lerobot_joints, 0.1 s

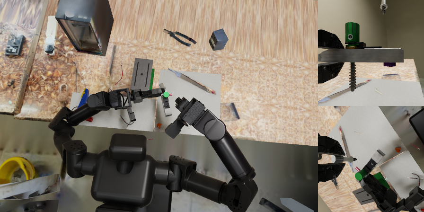R joints -27 -126 -19 -126 -38 -18 73, 322 -209 350, 43 13 -89, 44 83 34, 16. L joints -40 40 -45 -123 -33 -12 -27, 417 -111 200, 34 -94 -9, 4 11 -99, 26. Camera -20 -146 1445, 28 3 -96, 13 -99 0
{"right_j1.pos": -27.0, "right_j2.pos": -125.9, "right_j3.pos": -18.7, "right_j4.pos": -126.3, "right_j5.pos": -37.9, "right_j6.pos": -18.0, "right_j7.pos": 73.5, "right_grip.pos": 16, "left_j1.pos": -40.2, "left_j2.pos": 40.3, "left_j3.pos": -45.3, "left_j4.pos": -123.2, "left_j5.pos": -33.1, "left_j6.pos": -12.3, "left_j7.pos": -26.7, "left_grip.pos": 25}

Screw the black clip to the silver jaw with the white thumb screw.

{"right_j1.pos": -24.1, "right_j2.pos": -128.5, "right_j3.pos": -22.5, "right_j4.pos": -128.4, "right_j5.pos": -37.6, "right_j6.pos": -16.1, "right_j7.pos": 72.3, "right_grip.pos": 0, "left_j1.pos": -40.2, "left_j2.pos": 40.3, "left_j3.pos": -45.3, "left_j4.pos": -123.2, "left_j5.pos": -33.1, "left_j6.pos": -12.3, "left_j7.pos": -26.7, "left_grip.pos": 0}
